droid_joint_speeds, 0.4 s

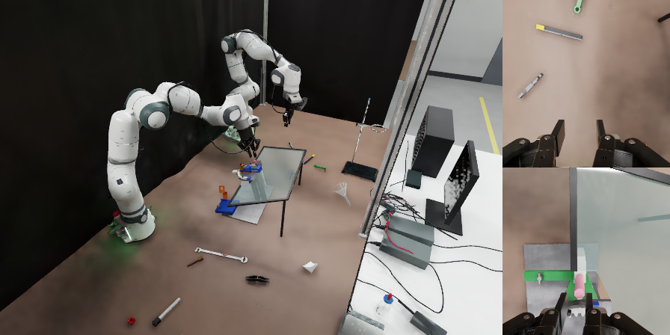R joints 53 17 13 -108 -26 130 -20, 327 47 240, 30 3 -95, 94 15 30, 23. L joints -12 -24 -7 -143 -3 117 -19, 381 401 283, -4 1 -100, 3 -100 -1, 39. Camera 954 -1103 1122, -39 70 -60, 88 48 0

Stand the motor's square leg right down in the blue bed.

[-0.01, -0.02, -0.01, -0.03, 0.01, 0.01, -0.01, 0.70, 0.00, 0.00, 0.00, 0.00, 0.00, 0.00, 0.00, 0.56]
